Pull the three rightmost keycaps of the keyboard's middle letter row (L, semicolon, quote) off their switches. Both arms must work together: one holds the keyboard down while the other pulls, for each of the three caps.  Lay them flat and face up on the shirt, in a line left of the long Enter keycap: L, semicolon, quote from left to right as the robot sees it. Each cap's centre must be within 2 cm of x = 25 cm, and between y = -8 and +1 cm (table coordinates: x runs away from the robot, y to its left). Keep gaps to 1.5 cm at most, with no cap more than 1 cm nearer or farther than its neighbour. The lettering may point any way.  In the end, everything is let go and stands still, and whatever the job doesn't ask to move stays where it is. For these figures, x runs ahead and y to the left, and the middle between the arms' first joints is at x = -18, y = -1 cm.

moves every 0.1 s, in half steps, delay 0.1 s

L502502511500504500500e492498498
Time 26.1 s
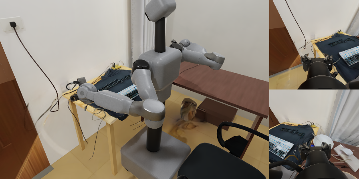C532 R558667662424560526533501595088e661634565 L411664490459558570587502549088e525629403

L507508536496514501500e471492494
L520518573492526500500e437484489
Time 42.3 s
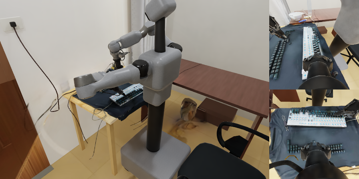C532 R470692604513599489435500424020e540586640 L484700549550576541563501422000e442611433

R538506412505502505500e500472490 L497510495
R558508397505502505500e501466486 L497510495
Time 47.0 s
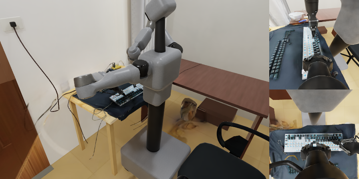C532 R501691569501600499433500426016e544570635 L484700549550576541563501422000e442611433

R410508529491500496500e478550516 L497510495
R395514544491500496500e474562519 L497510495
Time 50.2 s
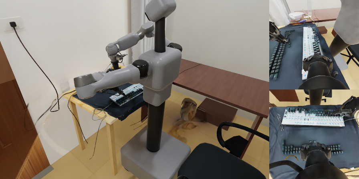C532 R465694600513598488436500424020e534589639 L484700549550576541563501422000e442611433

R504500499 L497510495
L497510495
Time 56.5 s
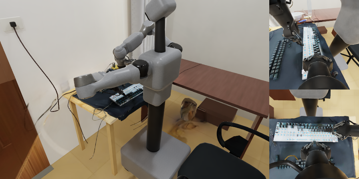C532 R476694575507599492435498424016e534586637 L484700549550576541563501422000e442611433

R422542590495502493500e476564505 L497510493
R440540584497502493500e481556502 L497510495
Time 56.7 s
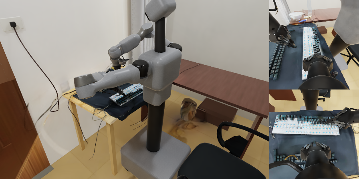C532 R468698583510599490436498423016e532592638 L484700549550576541563501422000e442611433

R459534571e487546502 L497510495
R475524544500500498500e490528500 L497510493
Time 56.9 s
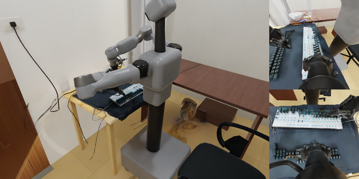C532 R463702592512599489435499424016e530597638 L484700549550576541563501422000e442611433

R490512518e494512499 L497510493
R495504503 L497510495
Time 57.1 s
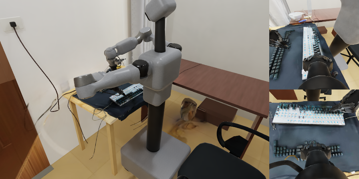C532 R461703595512599489435500424016e530600638 L484700549550576541563501422000e442611433

L497510495
L497510493
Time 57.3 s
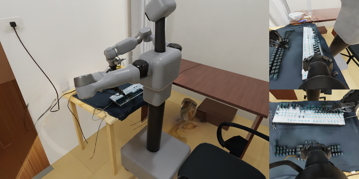C532 R461704596513599489435500424016e529600638 L484700549550576541563501422000e442611433

L497510493
L497510495
L497510495
L497510493
L497510493
R502510500 L497510495
R502518500 L497510495
R500518498 L497510493
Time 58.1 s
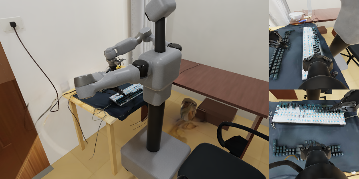C532 R461705596513599489436500423016e529601638 L484700549550576541563501422000e442611433

R498512498e491488492 L497510493
R498506500500502500514e491482492 L497510495
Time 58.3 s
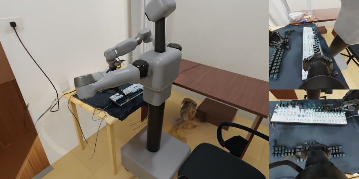C532 R461707595513599489436500423016e529601638 L484700549550576541563501422000e442611433

L497510495
L497506493
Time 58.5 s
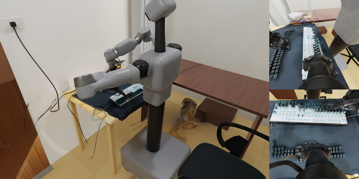C532 R461707596513599489436500424022e528600637 L484700549550576541563501422000e442611433

R498500498498500500494 L497502493
R498488498498500500491 L497490495
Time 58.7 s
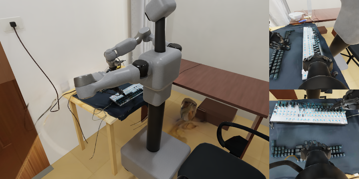C532 R461707596513599489435500424028e528599637 L484700549550576541563501422000e442611433

R500476498500500500493 L497480495
R498440502502500502513e507450493 L491454492500500500540
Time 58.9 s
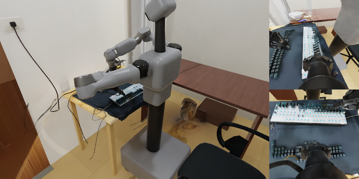C532 R461706595514598489435500424021e528598637 L484699549550577540563500422000e442611433

R498414502500500502515e514432491 L488432489500500500540
R495398505502500502540 L478422487502500502540
